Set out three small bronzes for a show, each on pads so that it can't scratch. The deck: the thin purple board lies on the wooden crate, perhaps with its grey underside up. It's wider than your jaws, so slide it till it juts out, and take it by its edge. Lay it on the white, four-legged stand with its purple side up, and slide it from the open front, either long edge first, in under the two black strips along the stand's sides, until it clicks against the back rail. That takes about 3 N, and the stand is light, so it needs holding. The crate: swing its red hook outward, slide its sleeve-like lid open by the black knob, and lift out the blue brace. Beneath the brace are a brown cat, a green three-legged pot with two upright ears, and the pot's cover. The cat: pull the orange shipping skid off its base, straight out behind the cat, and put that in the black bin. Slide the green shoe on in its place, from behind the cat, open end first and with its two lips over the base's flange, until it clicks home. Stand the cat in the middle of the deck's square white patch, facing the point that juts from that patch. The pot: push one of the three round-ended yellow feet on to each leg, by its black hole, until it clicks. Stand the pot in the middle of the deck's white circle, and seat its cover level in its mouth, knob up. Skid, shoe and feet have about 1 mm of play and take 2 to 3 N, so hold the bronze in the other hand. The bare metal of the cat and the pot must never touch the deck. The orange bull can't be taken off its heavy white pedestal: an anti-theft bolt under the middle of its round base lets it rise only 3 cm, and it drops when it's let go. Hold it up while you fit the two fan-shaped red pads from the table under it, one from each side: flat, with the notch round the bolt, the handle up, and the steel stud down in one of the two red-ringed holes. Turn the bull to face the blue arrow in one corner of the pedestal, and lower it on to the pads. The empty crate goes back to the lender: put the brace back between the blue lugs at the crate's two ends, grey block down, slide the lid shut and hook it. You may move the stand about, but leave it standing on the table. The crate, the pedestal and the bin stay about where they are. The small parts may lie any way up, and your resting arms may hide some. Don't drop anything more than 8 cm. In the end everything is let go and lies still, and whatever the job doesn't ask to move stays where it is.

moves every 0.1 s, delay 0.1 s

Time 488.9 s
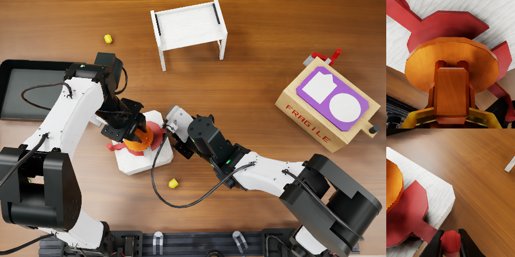C573 R485705314440555558563488576015 L468700303535592481546501589025

R495514488495499505490
R496517487494499505490
R497519486493499506490
R499513488494499504490
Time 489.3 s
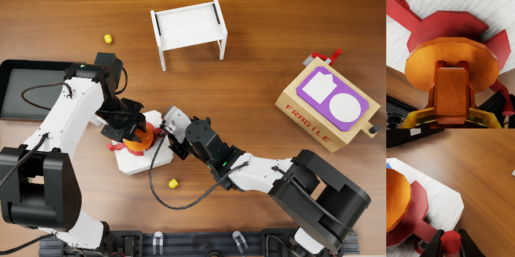C573 R482706314437550559565493576015 L468700303535592481546501589025

R500507490496499503490
R499502491497499502490
R500499492497499502490
R500496493498500503490
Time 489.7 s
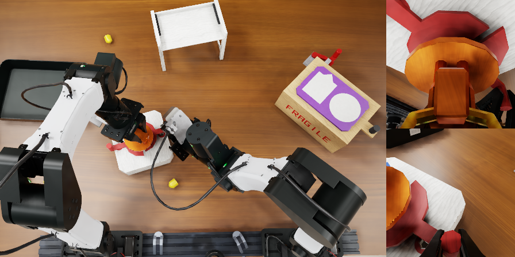C573 R482707314436550559566495575015 L468700303535592481546501589025

R500496493499500503490
R500496493499500503490
R500496493498500503490
R500496493
R499496493
R500496493
R500496496
